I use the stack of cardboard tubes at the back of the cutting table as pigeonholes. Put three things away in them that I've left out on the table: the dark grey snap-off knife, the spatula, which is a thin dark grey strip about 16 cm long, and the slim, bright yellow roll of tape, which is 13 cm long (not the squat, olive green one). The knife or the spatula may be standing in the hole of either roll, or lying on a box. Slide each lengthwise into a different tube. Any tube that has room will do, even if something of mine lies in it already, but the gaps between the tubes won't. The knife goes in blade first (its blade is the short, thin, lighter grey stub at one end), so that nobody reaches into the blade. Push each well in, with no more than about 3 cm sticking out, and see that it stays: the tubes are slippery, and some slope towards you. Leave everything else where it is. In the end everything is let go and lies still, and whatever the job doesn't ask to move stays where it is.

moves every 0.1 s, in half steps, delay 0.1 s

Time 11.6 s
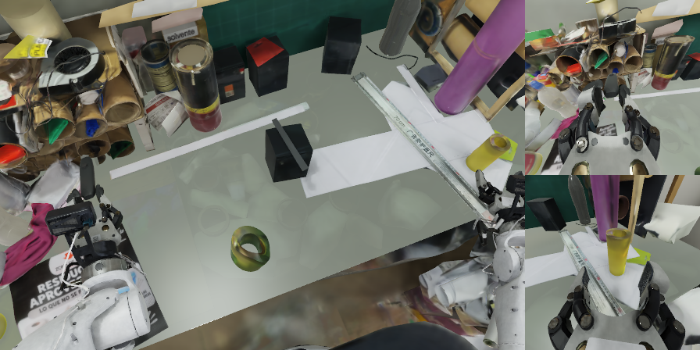C565 R650722358506508599600500494091e614698224 L413672321463500593592511536026e401623210

L470508500518496502490
L469498504525500502490e505522515
L466506501521498501490e505522515
L480504502512498502490
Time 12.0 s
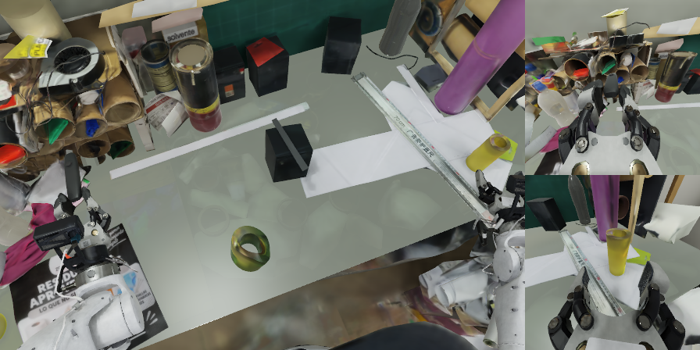C565 R650722358506508599600500494091e614698224 L406673321462485591592506539026e401630211

L486500504510500501490
L486496504512500502490
L484496503512498502490
L488498504511500500490
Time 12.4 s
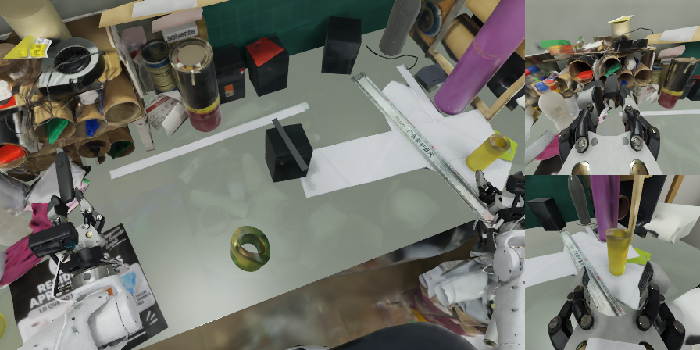C565 R650722358506508599600500494091e614698224 L403674320462478590591504540026e401633212

L490498505511500500490
L489498502510500501490
L490498503510500501490
L490496503508500501490e500524494
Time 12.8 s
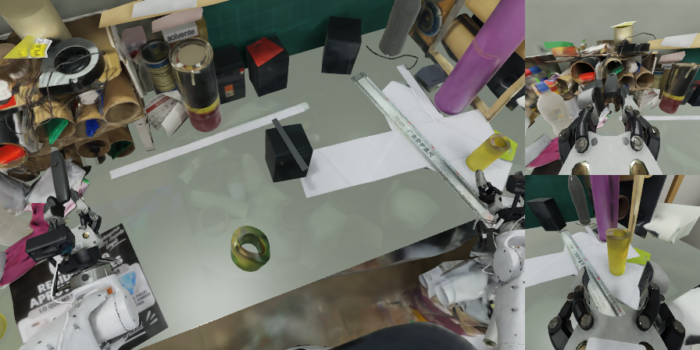C565 R650722358506508599600500494091e614698224 L401674321461472588591501541026e402636213

L497494503e499518491
L494496500
L497496503
L499494504
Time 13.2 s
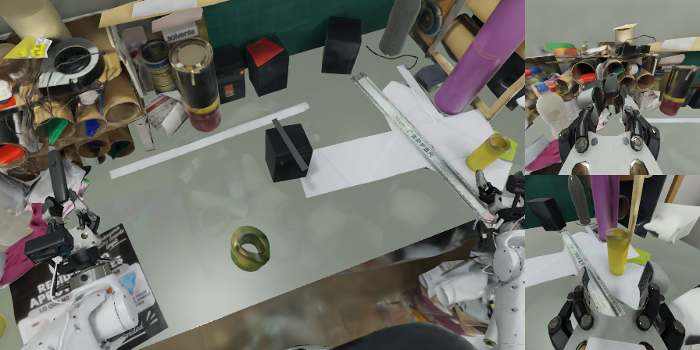C565 R650722358506508599600500494091e614698224 L400674321462470587591501541026e402639212

L501494503
L501496503
L501496503
L501496503
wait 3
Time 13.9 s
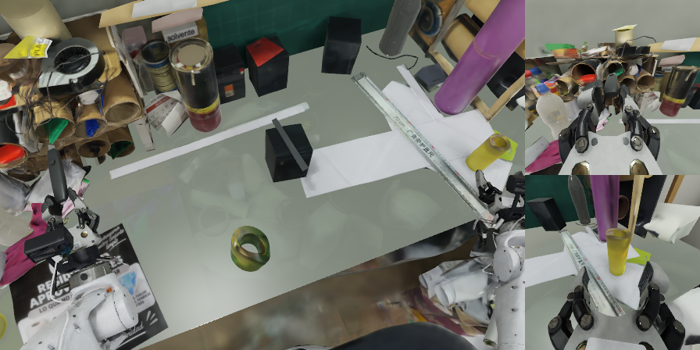C565 R650722358506508599600500494091e614698225 L400674321462469587591501541026e402639212

hold
R505504521 L492504516
R509508541 L485506535502498501490
R508508554 L480510544
R508508556 L480514544499496502490
R505506546 L476510551e520528526
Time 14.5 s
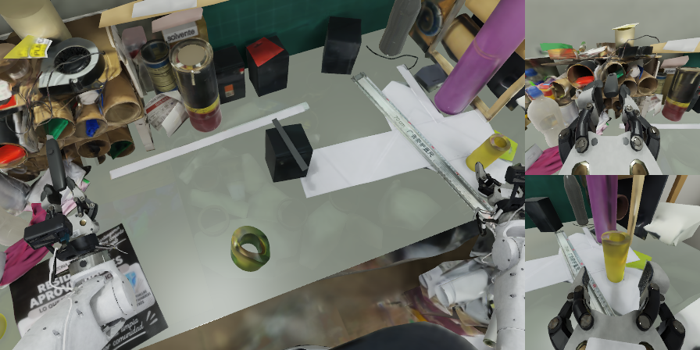C565 R652723365507508599600499493091e615697232 L397674328461468586591501541026e404641217

R499502538 L472506562e523528530
R496502522 L476504538
R497502520500500500495 L480502539
R498504523500500500495 L477504551
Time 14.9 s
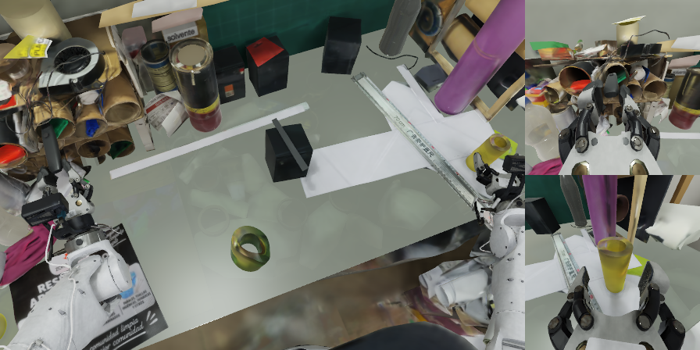C565 R653724372507508599600500493090e616696240 L393675338460468586591501542026e409645222

R499500521 L479500546
R499500521 L479502535
R499502521 L480506531
R498502518 L486504529
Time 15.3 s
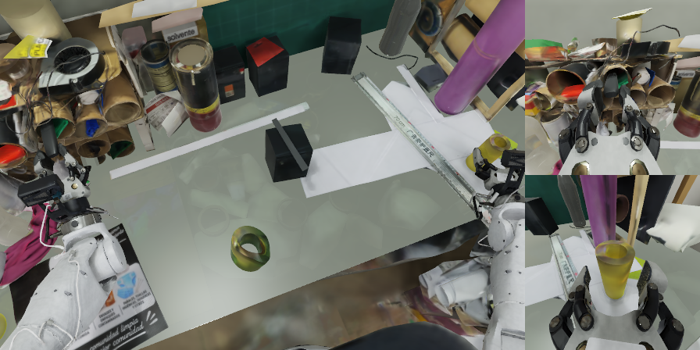C565 R653724376507508599600499493086e616695244 L389675347460468586591501542026e414647228

R497500514 L488504521
R498502512 L490506518
R498502512 L491506514
R498500512 L492506512
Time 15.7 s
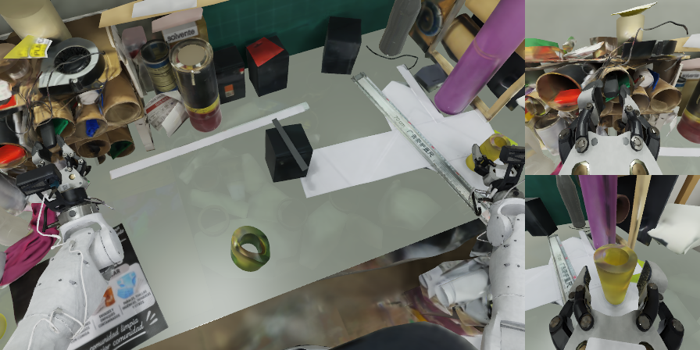C565 R653724378507508599600500493086e616694247 L387674352461468586591501542026e418649232

R497500509 L492504510
R497500509 L493506508
R497502509 L493506508
R499500510 L493506508
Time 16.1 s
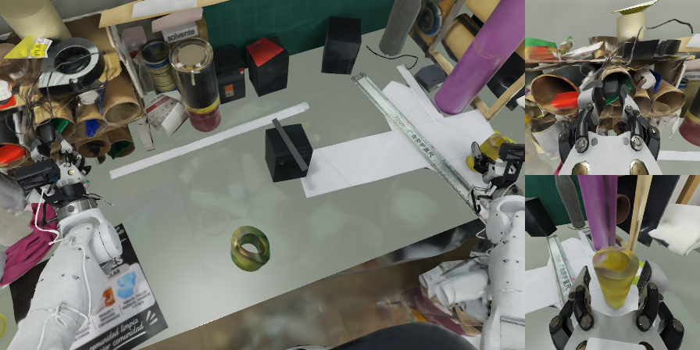C565 R653725380507508599600500493086e616693249 L386674354461468586591501542026e420650234

R498500506 L496506505
R499500504500498500460 L497506501501500498520
R497502501500498500460 L498506499501500498520
R497500501500500500460 L498506499500500500517
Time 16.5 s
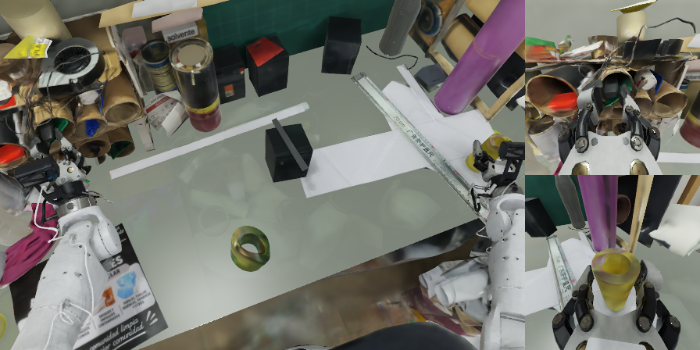C565 R653725381507508599600500493065e616692251 L385674355460468586591501542034e422651235

R497500501500500500460 L499506497
R496500501500500500460 L499506497
R498500499500500500460 L499506497
L499504497
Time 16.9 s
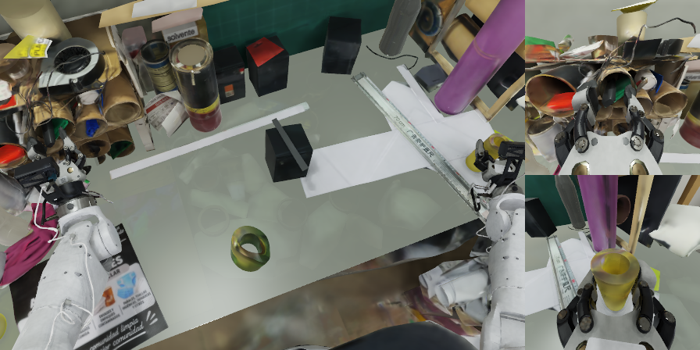C565 R653724381507508599600500493057e616692251 L385675355461468586591501542044e422651235

hold
hold
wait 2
R496472499 L504502489493500491500
R492442497497498501490 L507502475486500485500
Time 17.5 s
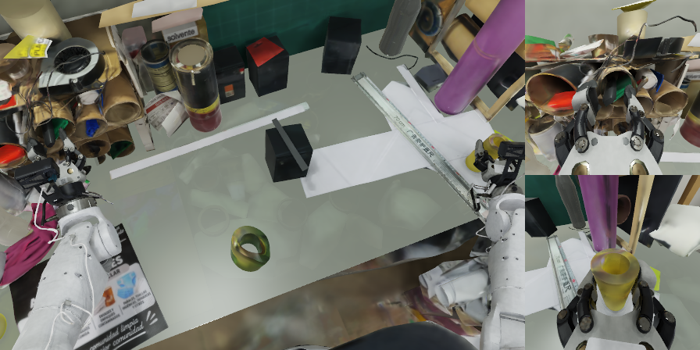C565 R653724381507508599600500493057e616692250 L385676355460469586591501542044e421650234

R492424497 L510494472487502483500
R471438492497496501490 L514494473487504483500
R448456486492494504490 L514498471488504481500
R443466486492494504460 L512496472489502483500
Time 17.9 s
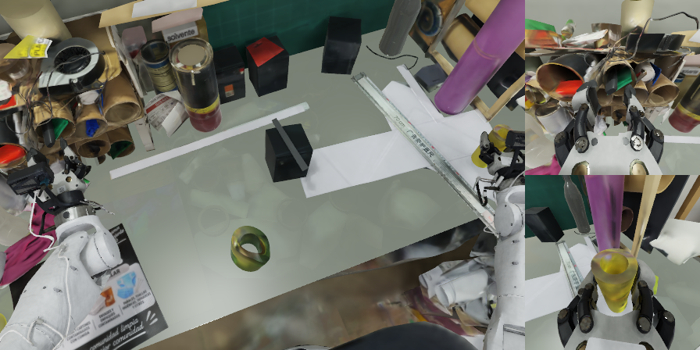C565 R648713380504512599600501495053e616694244 L387677349458483589591494542044e411642227

R441468486492494504460 L509496486488502485460
R436478484488494504460 L505494498487502483460
R430476482488492504460 L501494503487502483469
R455480488495494502490 L501492503493502489489
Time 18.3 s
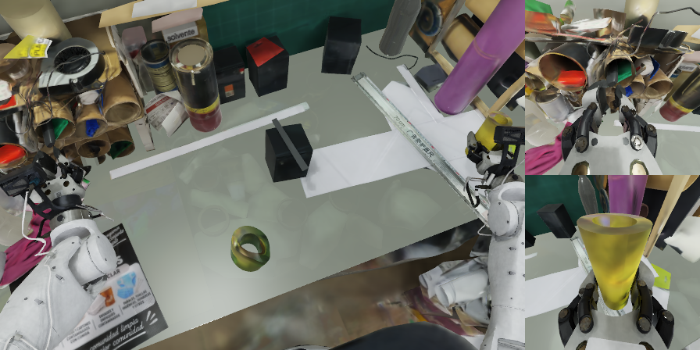C565 R636708377500521598600504499051e614697239 L388678346458497590590487542006e407637222

R455482490495494502490 L501492503495502490500e491494488
R441486486488494504490 L502498501490502486500e490492486
R427476485490492505490 L500496500489500483500
R453482490495494502490 L501492503493500489500
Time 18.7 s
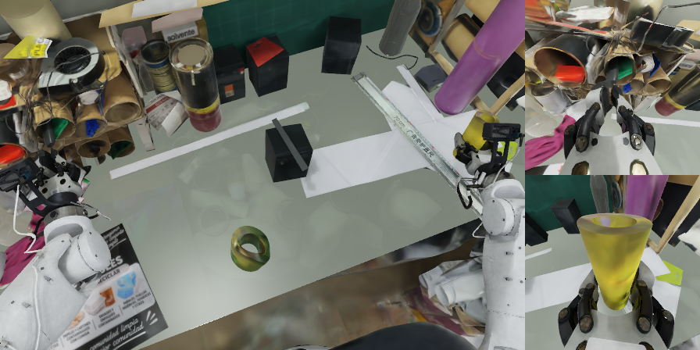C565 R625705374495527596600507503051e612698237 L388679345459508591589482542000e405634219

R453484490493494502490 L502490505493502491500
R441484486488494504490 L501496503490502486500
R425474484490492505490 L499492502489502483500
R452480491495494502490 L501490503493502489500
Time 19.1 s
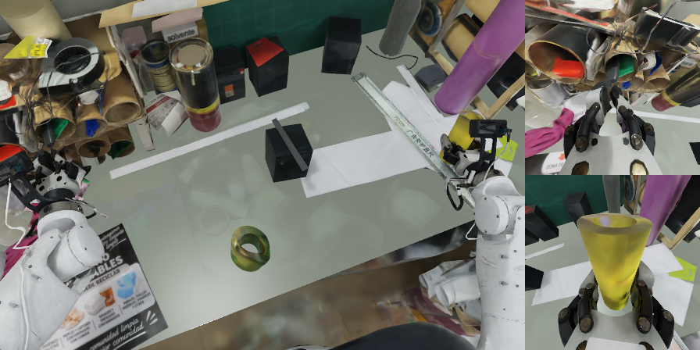C565 R614702371491534594599510507051e611699236 L388679345460518590587477543000e404632218

R452482491494494504490 L497488516
R441482487490494505490 L493494527
R426472487490492505490 L488496534
R452480491495494502490 L492498523
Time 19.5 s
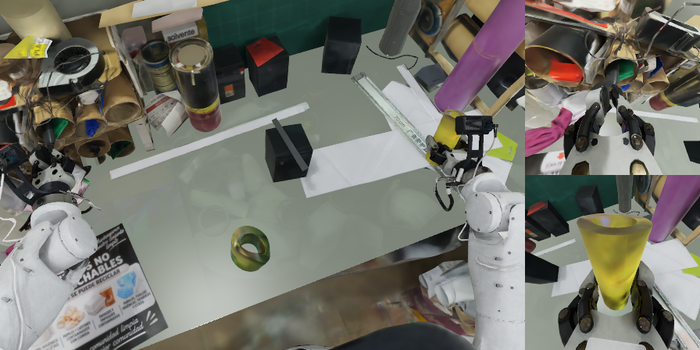C565 R603699368486540590599513510051e609700237 L387678349462521590587475543000e405630219

R452480491495494502490 L493498521
R441482487490494505490 L493498527
R424472486490492505490 L490498535
R452480491494494504490 L492498523e511516517
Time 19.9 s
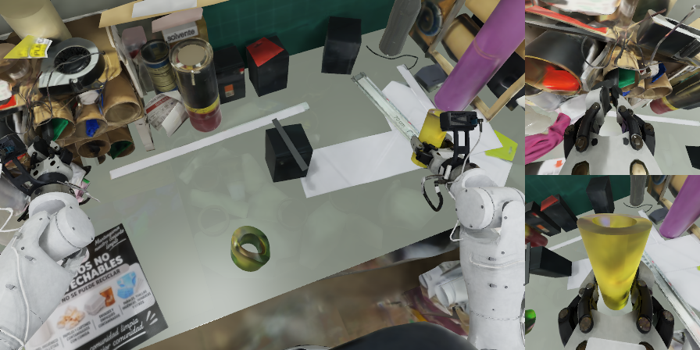C565 R592696366481546587598517512051e608700240 L385678353462521590587475543000e407631223

R452482491494494504490 L510498482e488508481
R441484487490494505490 L524500449
R424476486490492505490 L535502438
R452482491495494502490 L526496463
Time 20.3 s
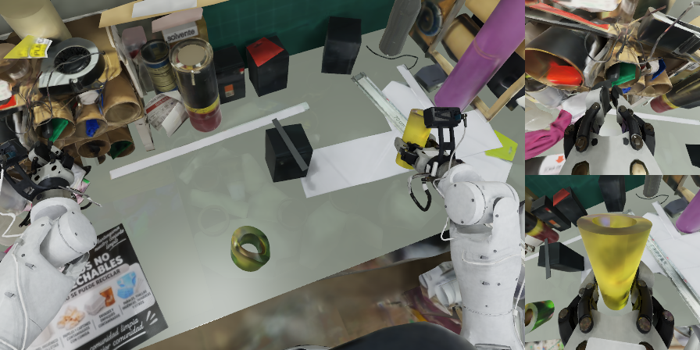C565 R581693363476551582597521515051e606699244 L386679348461521590587476544000e405632220

R452482491495494502490 L534498470501506503514
R441484487490494505490 L546500461502508507512
R424478486490492505490e504486537 L555506452502508507510
R452484491493494502490e517484525 L538504471501506504500e490510475
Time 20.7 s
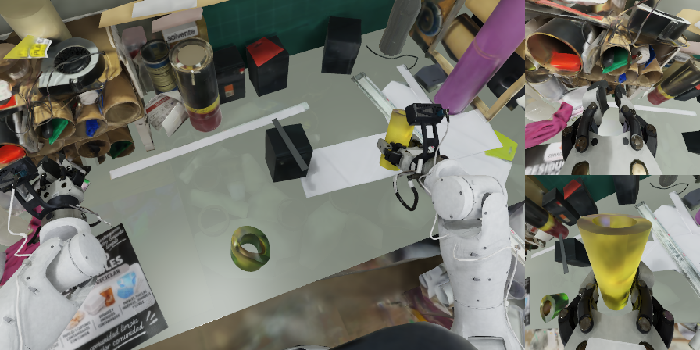C565 R569691360471556578595525517051e604699248 L394679340463519591589478540012e401632213

R455486490494492500490 L540506472501506504513e490514475
R443488488490494503490 L548506462502508505513
R427484485490492505490 L560510456501510504508
R452486491494494504490e520478528 L536508470499506504500
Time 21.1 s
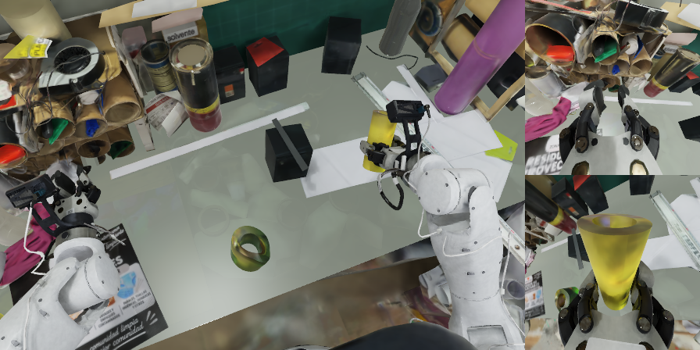C565 R558689357467561572594528519051e605696254 L402679333467517593591481536024e399633207

R452486491492494504490e527472531 L539508469501506504513
R446490489489494500490 L546506461502508507513
R427488485488492504490 L561514454500510506508
R454490492495494502490e511478529 L538510471499506502500e496512482
